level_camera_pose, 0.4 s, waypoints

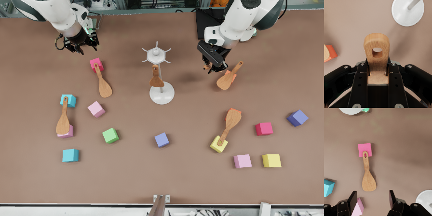R -364 753 532, -1 99 12, 96 -2 29, 60. L 189 812 456, -20 97 -15, -64 -1 77, 26. Camera 1079, -3 95 31, 100 3 0
R409688383499599512596498529060 L547703364480597485436499577026

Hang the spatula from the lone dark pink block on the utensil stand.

R396728389498600509594499534060 L519687374449582474455500589000
